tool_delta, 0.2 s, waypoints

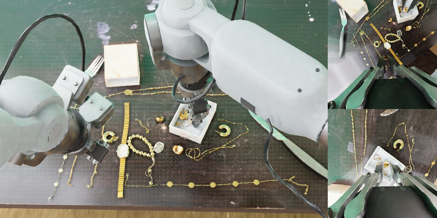R 60 871 526, 7 100 3, 21 2 -98, 23. L -112 830 430, 19 94 28, 83 0 -55, 9. Camera 885, 0 85 53, 100 0 0

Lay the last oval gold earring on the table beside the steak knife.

R499500502500500500485 L500500500500500500494
